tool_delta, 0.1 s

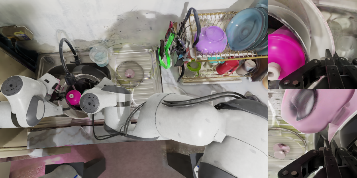R -158 841 246, -4 93 37, -99 1 -11, 7. L -394 834 212, 0 99 12, -99 1 -16, 6. Camera 1101, 0 95 31, 100 0 0

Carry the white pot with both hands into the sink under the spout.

R491536517504501511493 L465536516500501510494
